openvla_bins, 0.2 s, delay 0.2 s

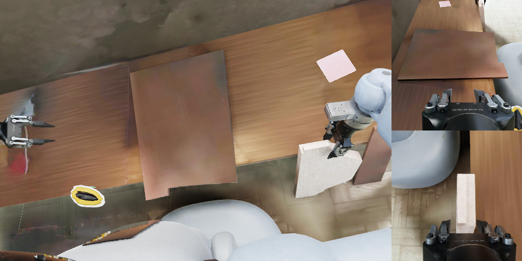R 410 61 931, -1 50 86, -9 -86 50, 50. L -438 9 902, 81 6 59, 15 95 -29, 44. Camera 1021, -21 -26 -94

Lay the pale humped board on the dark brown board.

125 136 105 135 126 127 0 128 128 128 128 128 128 108
